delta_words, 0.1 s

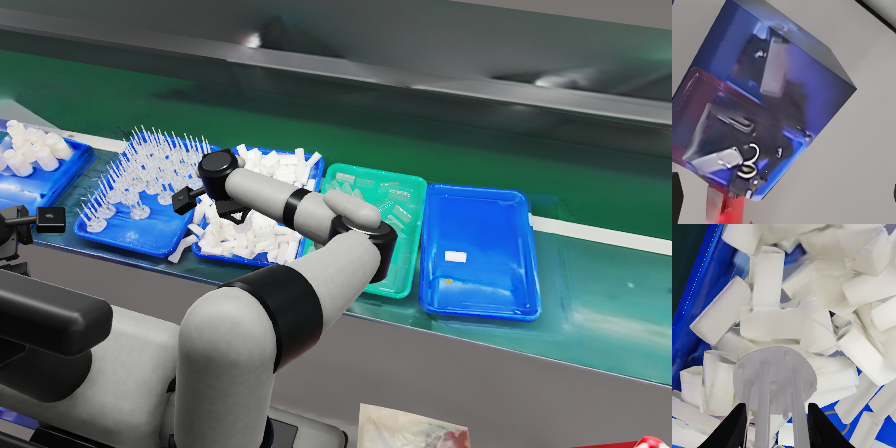R -204 820 563, 2 100 0, -31 1 95, 26. L -555 745 411, 1 100 0, 33 0 -95, 89. Camera 932, 0 83 55, 100 0 0

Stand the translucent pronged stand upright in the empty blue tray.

R right 32 up 2 near 7 tipaway 1 cw 2 close 11 L right 0 tipaway 0
